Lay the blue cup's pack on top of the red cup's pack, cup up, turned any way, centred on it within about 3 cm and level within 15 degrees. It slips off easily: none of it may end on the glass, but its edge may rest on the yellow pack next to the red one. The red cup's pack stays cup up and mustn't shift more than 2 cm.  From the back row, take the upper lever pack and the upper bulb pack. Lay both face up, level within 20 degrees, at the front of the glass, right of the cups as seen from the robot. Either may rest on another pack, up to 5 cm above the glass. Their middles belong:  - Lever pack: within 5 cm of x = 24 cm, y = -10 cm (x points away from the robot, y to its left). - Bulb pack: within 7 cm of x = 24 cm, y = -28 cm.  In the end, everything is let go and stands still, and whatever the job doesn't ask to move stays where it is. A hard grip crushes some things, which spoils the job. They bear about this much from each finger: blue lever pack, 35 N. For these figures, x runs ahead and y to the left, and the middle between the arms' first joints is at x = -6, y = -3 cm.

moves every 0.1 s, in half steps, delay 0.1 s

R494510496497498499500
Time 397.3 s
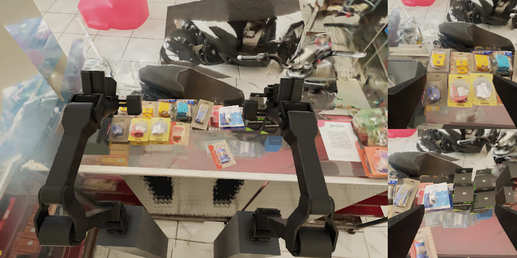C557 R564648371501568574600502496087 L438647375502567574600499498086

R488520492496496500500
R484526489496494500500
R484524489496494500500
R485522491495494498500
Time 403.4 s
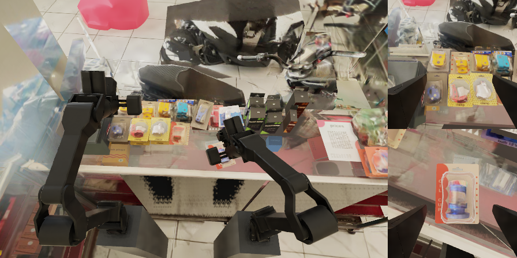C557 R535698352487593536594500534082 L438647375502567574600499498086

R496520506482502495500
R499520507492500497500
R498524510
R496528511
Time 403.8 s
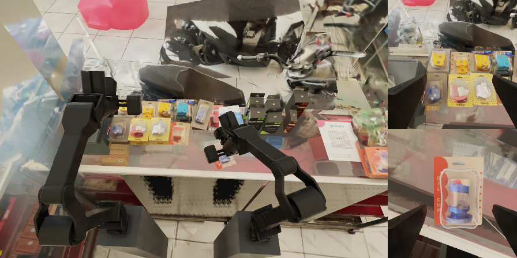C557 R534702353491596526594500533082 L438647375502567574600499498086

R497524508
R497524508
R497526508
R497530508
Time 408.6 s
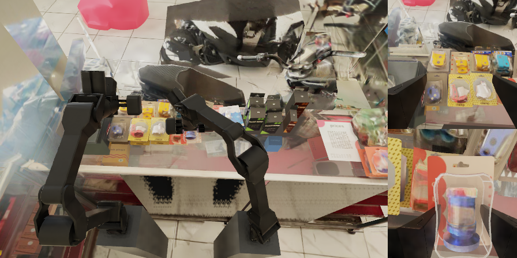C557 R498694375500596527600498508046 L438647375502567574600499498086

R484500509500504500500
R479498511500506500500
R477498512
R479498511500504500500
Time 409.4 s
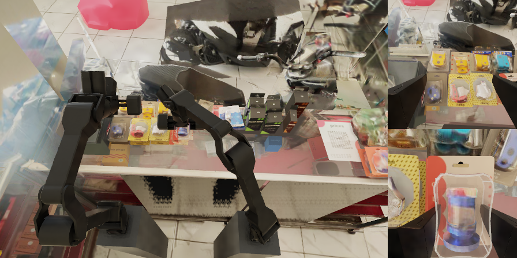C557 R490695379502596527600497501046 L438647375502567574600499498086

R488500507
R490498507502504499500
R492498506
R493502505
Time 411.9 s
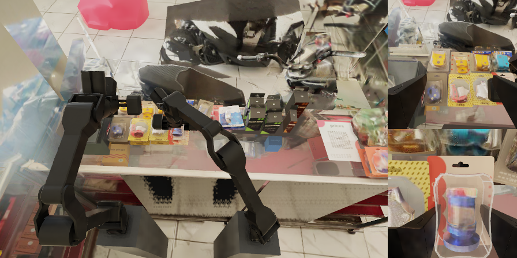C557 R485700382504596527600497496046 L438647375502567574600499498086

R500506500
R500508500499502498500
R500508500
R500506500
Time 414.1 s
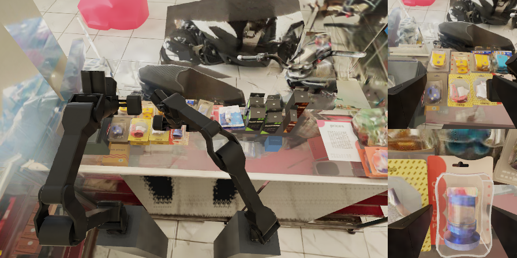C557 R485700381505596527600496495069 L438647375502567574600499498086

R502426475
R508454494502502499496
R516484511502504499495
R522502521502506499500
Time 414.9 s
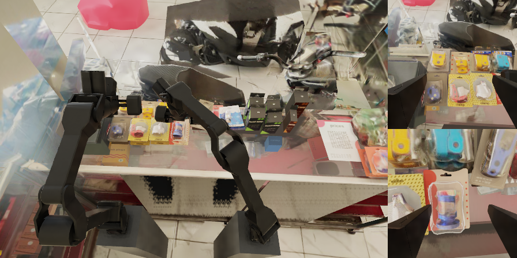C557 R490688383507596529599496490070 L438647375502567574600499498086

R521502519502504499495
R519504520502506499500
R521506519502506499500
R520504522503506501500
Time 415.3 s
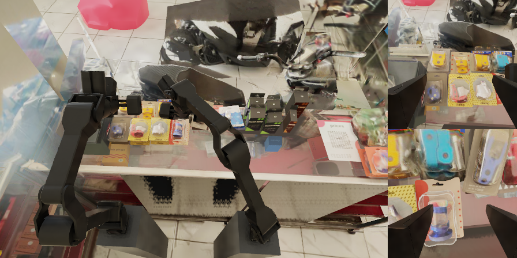C557 R494689387508595529599496487065 L438647375502567574600499498086

R522504521
R520504522500504500500
R520504522502506499495
R519504520502506499495
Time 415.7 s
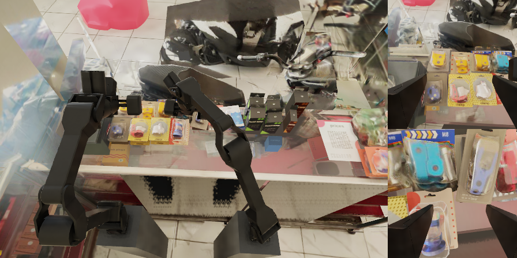C557 R499690391509595530599496483064 L438647375502567574600499498086

R519504518502504499495
R519504518500504500500
R516504517502504499500
R515504515502504499500
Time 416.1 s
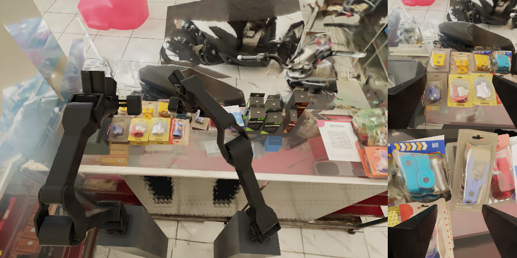C557 R502691395510595531598496480055 L438647375502567574600499498086

R514504513
R511502510500502500500
R509502511
R508500509500502500500
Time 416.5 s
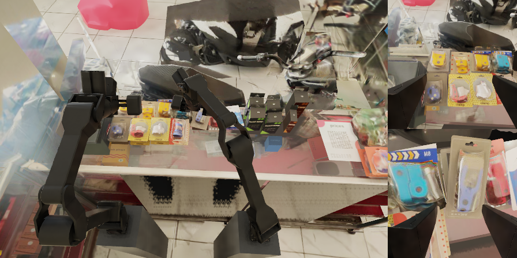C557 R505691397511594531597496478056 L438647375502567574600499498086

R508502508500504500500
R508502508
R508502508
R505504507
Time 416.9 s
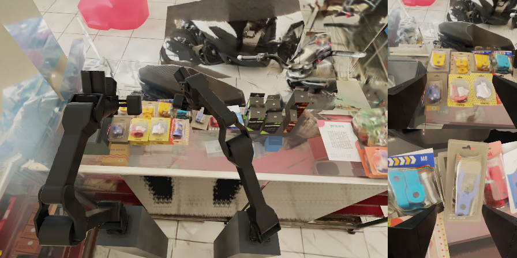C557 R507691399511594531597496476056 L438647375502567574600499498086

R505502507502502499500
R504502505
R505502507
R507502506
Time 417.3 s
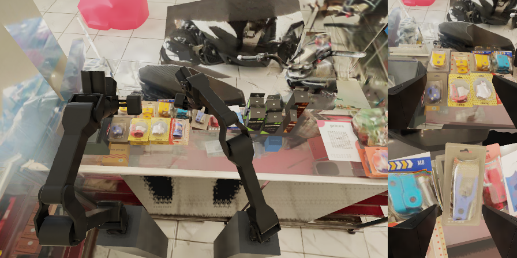C557 R508692400512594532597496475056 L438647375502567574600499498086

R507502506500502500500
R506502504
R505500507
R507504506500502500500
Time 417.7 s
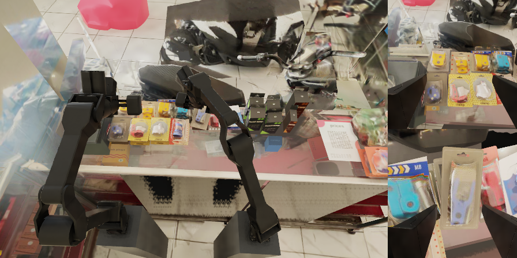C557 R509692401512594532597496474056 L438647375502567574600499498086

R505502507
R502502504
hold
hold
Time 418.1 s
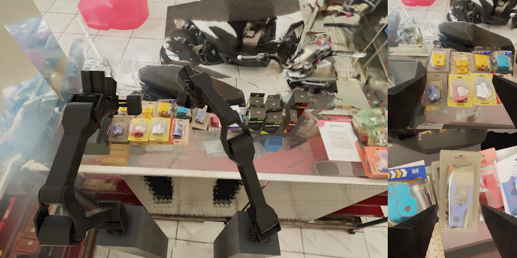C557 R510692402512594532596496473056 L438647375502567574600499498086

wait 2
R505510502
R509520507500504500500
R509528507
R508528508
R506530508
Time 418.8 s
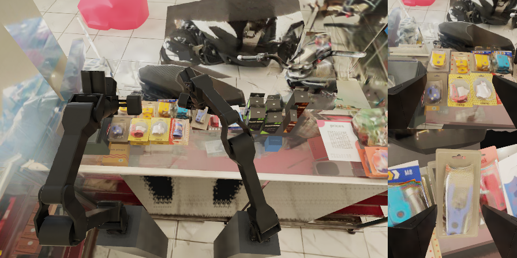C557 R512696403513594532596497472056 L438647375502567574600499498086

R504528509
R502530510
R502530510
R501524508
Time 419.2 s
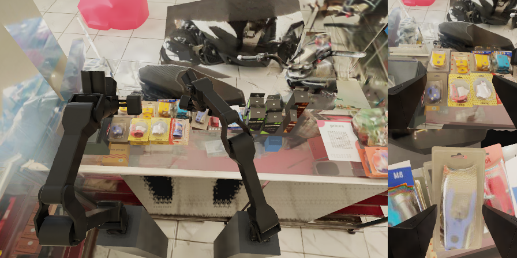C557 R512702405513594532596497471056 L438647375502567574600499498086

R501512502498500501495
R502504499498500501495
R500500500500500500494
R500500500500500500494
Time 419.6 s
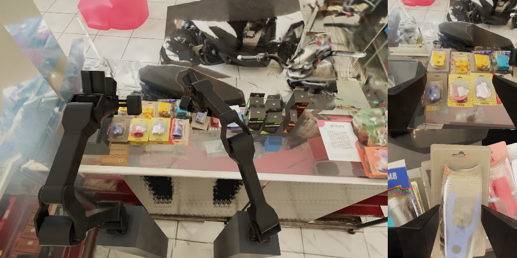C557 R513704406513594531596497471049 L438647375502567574600499498086

R500500500500500500494
R500500500500500500494
R500500500500500500495
R500500500500500500495
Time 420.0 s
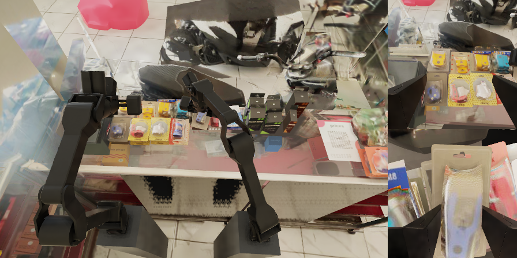C557 R513704406513594531596497471041 L438647375502567574600499498086

R501488497500492500494
R502476495500486500495
R508456468498488501494
R510440443498494501507
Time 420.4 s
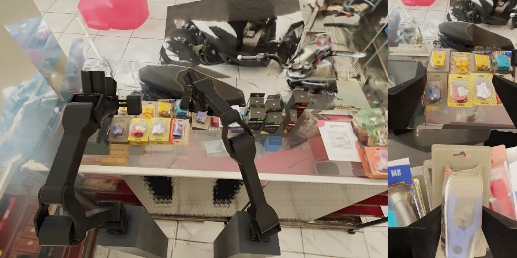C557 R513701405511594531597497477039 L438647375502567574600499498086

R509464446
R506490463496500502500
R507506471
R507502471496500502500
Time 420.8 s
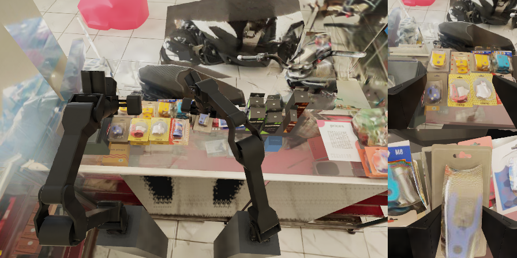C557 R515695396510595530598497478039 L438647375502567574600499498086

R507500471496500502500
R504502470494500501500
R505500472
R504502479
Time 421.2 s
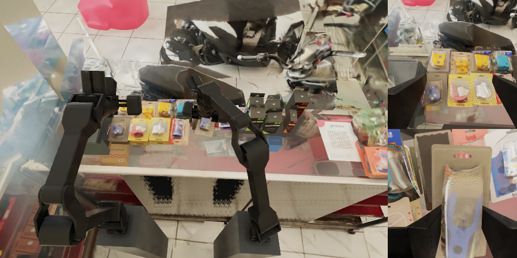C557 R516695390509596527598497478039 L438647375502567574600499498086

R504502479496500502500
R504502474
R504502470496500502500
R507504471
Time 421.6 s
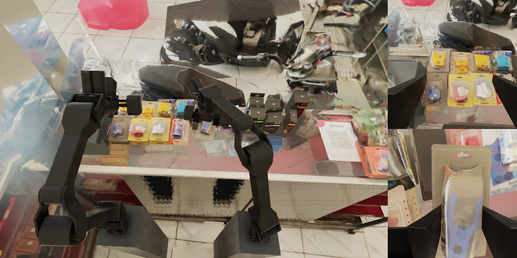C557 R517695385509596525598497478039 L438647375502567574600499498086

R505504472496500502500
R504502470
R504502470496500502500
R504504479
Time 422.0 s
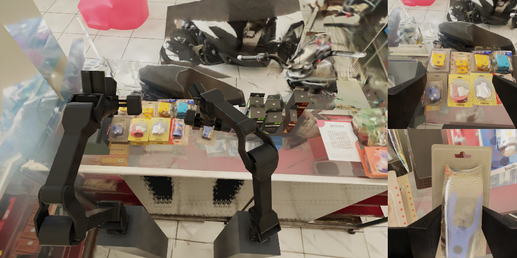C557 R518695379508597523598497478039 L438647375502567574600499498086

R505506481496500502500
R505508476
R505510472496500502500
R503510471
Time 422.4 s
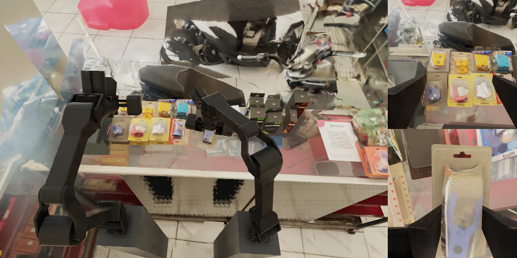C557 R519697374508597521598497478039 L438647375502567574600499498086

R503508472496500500500
R503510472
R504506479
R502510480
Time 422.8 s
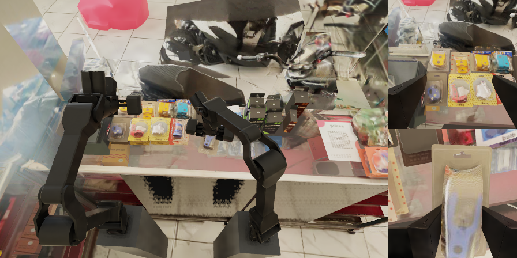C557 R520698369508598519598497478039 L438647375502567574600499498086

R500512480
R500514480
R501512482
R502510484
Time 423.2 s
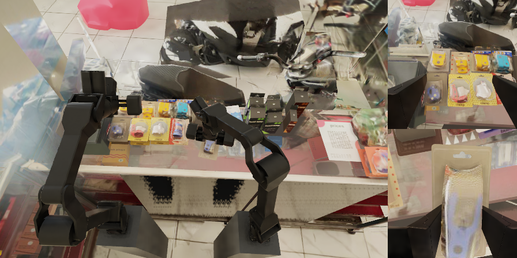C557 R520700365507598519598497478039 L438647375502567574600499498086

R500508485
R501510487
R500508489
R500506489
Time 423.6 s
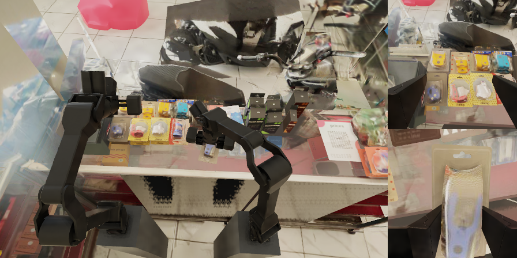C557 R520702362507598519598497478039 L438647375502567574600499498086

R501506491
R499508492
R499508494
R499506494
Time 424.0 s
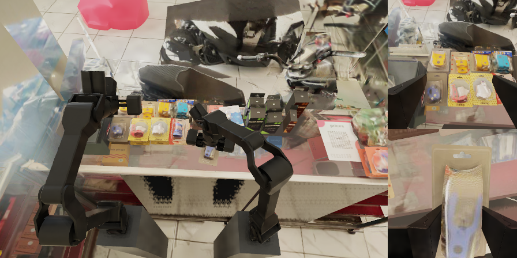C557 R520704361508598519598497478039 L438647375502567574600499498086

R499504494
R501506493
R499506494
R499506492
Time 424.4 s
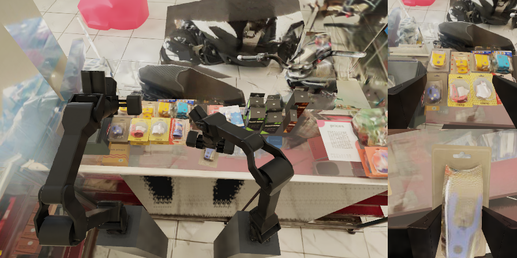C557 R520705359508598519598497478039 L438647375502567574600499498086

R501506493
R501506493
R499506494
R499506494
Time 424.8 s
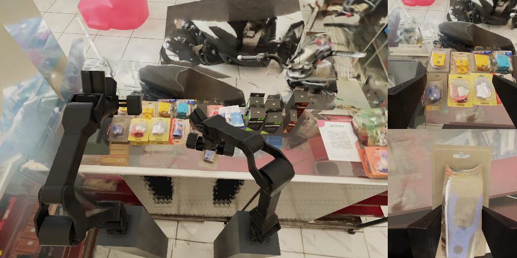C557 R520706358508598519598497478039 L438647375502567574600499498086

hold
hold
hold
hold
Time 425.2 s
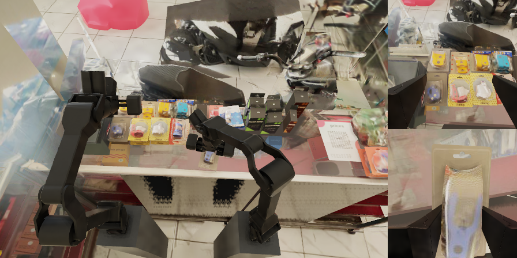C557 R520706357508598519598497478039 L438647375502567574600499498086

R500502500
R500508500498500501500
R500510500
R498508501
R499506498
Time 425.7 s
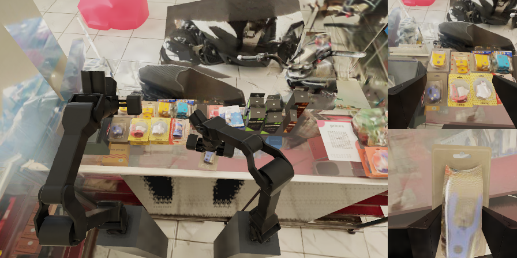C557 R520707357507598519598497478039 L438647375502567574600499498086

R502508499
R502508499
R500508500
R500506500500498500500
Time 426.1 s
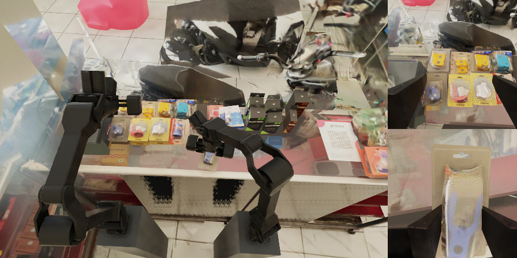C557 R520709357507598519598497478039 L438647375502567574600499498086

R500508500
R499508498
R499508498
R499508498
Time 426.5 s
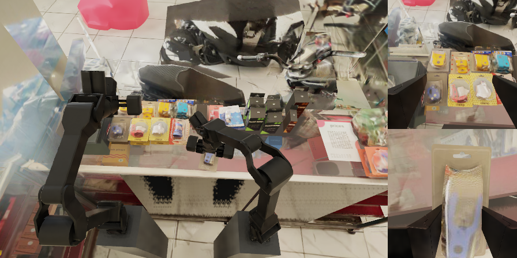C557 R520710357507598519598497479039 L438647375502567574600499498086

R500510500
R500508500
R500500500
R500500500
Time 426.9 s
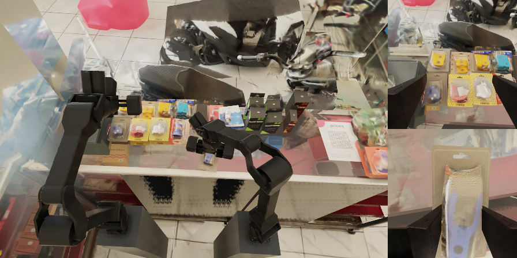C557 R520711357507598519598497479039 L438647375502567574600499498086

hold
hold
R500502500500500500518
R500502500500500500518
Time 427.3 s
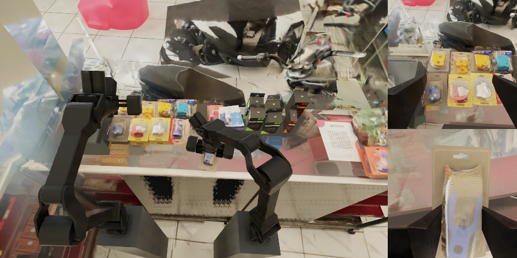C557 R520711357507598519598497479042 L438647375502567574600499498086

R500502500500500500509
hold
hold
hold
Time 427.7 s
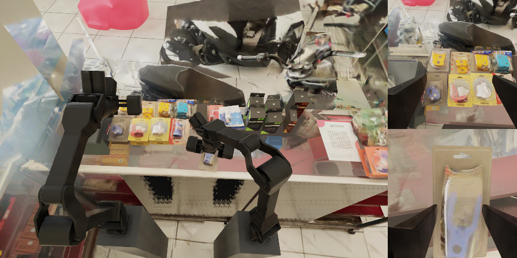C557 R520711357507598519598497479055 L438647375502567574600499498086

hold
R499470494
R498444486
R507432510501496502500
R517438534500494500500
R518462542
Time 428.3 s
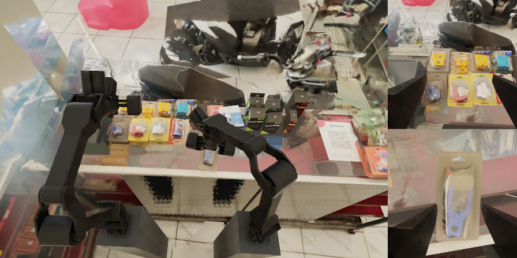C557 R521701358506598519598497480055 L438647375502567574600499498086

R513486531498496501500
R513500525
R511498526498496501500
R509498527500494500500
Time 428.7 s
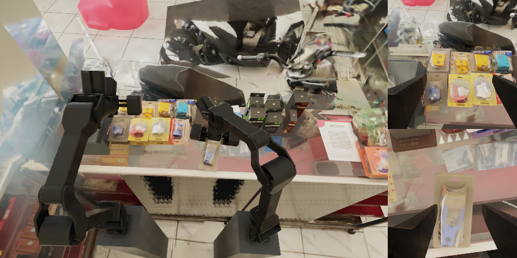C557 R524698365505598518598498482055 L438647375502567574600499498086

R512498528
R512498528
R510496528500496500500
R511496526
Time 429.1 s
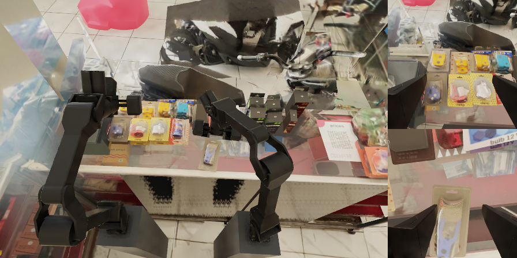C557 R526698370505598518599498485055 L438647375502567574600499498086

R512498528500494500500
R512498528
R512498528498496501500
R512496528
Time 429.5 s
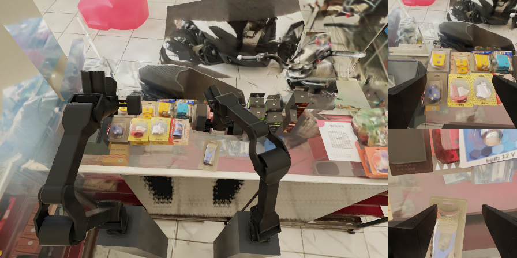C557 R529698375504598517599498488055 L438647375502567574600499498086

R512498528500496500500
R512498528
R509496527500496500500
R512496528498496501500
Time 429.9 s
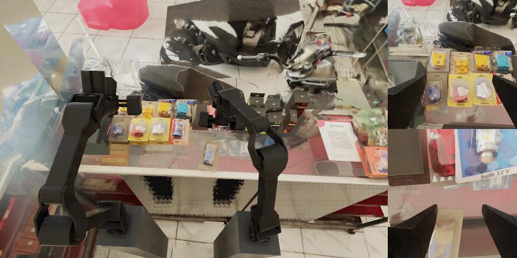C557 R531698381503599516599499490055 L438647375502567574600499498086

R512496528
R512498528499496498500
R512498528499496498500
R511498526498496501500
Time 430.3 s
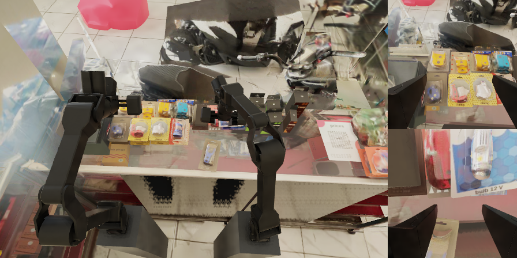C557 R533698386503599515600499492055 L438647375502567574600499498086

R511498526498496501500
R511498526
R511498526500496500500
R510498524
